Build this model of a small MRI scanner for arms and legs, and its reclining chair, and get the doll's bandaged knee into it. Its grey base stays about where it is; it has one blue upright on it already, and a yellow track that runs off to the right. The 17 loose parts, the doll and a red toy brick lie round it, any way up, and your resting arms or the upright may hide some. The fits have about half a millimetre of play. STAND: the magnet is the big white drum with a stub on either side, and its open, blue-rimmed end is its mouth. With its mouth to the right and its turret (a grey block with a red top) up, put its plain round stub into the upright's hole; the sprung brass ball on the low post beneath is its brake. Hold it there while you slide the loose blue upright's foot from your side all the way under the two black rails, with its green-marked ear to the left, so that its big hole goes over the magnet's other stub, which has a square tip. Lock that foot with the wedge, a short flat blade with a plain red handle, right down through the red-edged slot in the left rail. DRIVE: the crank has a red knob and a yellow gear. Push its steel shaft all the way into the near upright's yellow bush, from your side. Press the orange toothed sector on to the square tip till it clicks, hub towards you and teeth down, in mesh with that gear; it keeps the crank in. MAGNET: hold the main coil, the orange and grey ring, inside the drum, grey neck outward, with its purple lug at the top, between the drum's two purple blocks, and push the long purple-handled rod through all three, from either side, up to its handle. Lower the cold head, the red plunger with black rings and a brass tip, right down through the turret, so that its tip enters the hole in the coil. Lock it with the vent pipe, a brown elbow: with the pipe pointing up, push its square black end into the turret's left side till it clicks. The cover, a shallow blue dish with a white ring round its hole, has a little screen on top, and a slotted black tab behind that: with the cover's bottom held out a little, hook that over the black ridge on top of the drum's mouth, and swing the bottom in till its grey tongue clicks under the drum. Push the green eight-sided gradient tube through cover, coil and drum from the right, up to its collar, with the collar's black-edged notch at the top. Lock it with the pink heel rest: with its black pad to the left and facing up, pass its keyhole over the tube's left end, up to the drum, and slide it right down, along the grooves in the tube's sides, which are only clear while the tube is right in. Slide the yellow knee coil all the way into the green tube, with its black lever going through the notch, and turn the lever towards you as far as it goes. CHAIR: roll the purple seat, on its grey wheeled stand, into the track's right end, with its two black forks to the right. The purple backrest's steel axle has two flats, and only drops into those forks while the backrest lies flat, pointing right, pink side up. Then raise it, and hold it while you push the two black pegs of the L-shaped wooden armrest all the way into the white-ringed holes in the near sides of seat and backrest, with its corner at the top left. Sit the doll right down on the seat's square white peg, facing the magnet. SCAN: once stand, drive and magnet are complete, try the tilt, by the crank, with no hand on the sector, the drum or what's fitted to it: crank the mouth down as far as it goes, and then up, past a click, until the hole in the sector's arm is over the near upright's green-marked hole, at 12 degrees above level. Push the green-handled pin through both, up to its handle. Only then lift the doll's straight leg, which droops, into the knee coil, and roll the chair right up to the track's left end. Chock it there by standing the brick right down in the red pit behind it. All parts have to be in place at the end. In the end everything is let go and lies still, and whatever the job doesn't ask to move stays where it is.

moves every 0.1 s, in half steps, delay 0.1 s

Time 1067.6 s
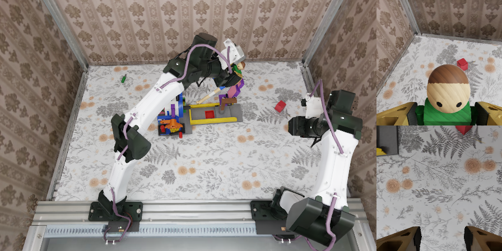C561 R589687350492587549600509500036 L538661393582547531530511405047

L484572506484526506490
L485568504485524504490
L485570504485524504490
L488580503482522505490
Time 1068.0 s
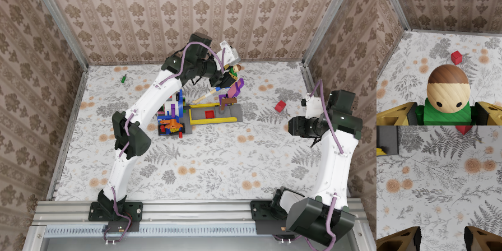C561 R589687350492587549600509500036 L535665395584549523521509403047

L488586503481520507490
L488586503480518506490
L490574502482516505490
L490568502482514505490
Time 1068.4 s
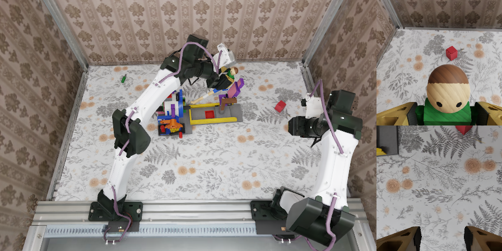C561 R589687350492587549600509500036 L534670395585550516515506401047

L488566501483512503490
L489566499482512505490
L488566501483512503490
L489552504487512500490
